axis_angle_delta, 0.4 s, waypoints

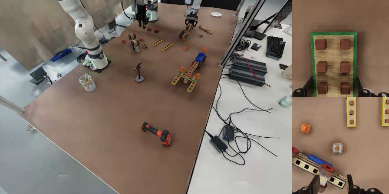R 222 -113 225, 0 0 -100, 97 -23 0, 48. L 520 495 12, -1 0 -100, -99 -12 1, 64. Camera 821 -1087 765, -29 48 -83, 87 49 -2

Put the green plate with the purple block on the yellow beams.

right position: -0.3 0.5 -0.6; rotation: 0.35 -0.04 -0.94 1.0; gripper: 5.4
left position: 0.1 0.0 0.7; rotation: -0.50 -0.32 -0.81 0.8; gripper: 2.3
